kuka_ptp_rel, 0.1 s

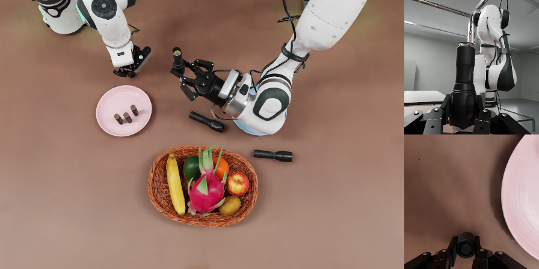R joints 82 9 -29 -159 19 166 -24, 244 -249 18, 0 0 -100, 86 -52 0, 27. L joints -26 45 -9 -106 -101 83 148, 362 -52 243, -43 -85 32, -89 45 1, 38. Camera 856 33 1050, -33 -2 -94, 0 100 -2

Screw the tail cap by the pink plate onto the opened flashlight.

R: PTP_REL {A1 1.42, A2 -3.83, A3 -3.46, A4 -0.40, A5 -8.73, A6 -2.76, A7 5.44}
R: GRIP(0.2)
L: GRIP(0.0)
